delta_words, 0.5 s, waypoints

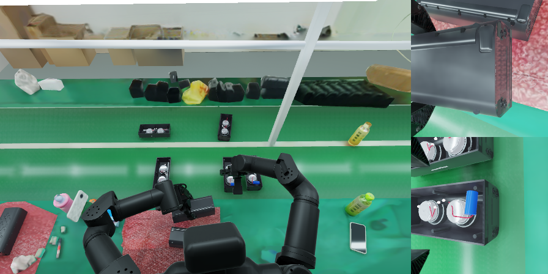R 145 1152 663, 1 92 40, -100 2 0, 108. L -73 1145 448, 32 94 7, -21 0 98, 89. Camera 1244, -1 77 64, 100 1 0

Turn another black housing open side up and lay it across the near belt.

R right 0 tipaway 0 close 1 L right 1 up 11 away 3 tipaway 0 close 40
